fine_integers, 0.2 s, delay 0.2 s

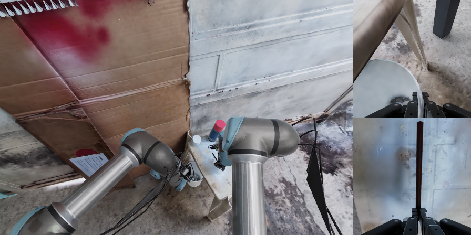R 527 -205 485, -29 -9 -95, 51 -86 -7, 7. L 464 18 366, -29 -48 -83, -79 60 -8, 10. Camera 121 -12 1663, 56 11 -82, 11 -99 -6
52678,-20483,48451,29759,8376,-4881,674,46371,1812,36555,11309,-23494,4454,987

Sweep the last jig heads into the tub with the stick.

52584,-20458,48397,29749,8399,-4906,0,45877,6652,34657,11221,-23688,4347,9
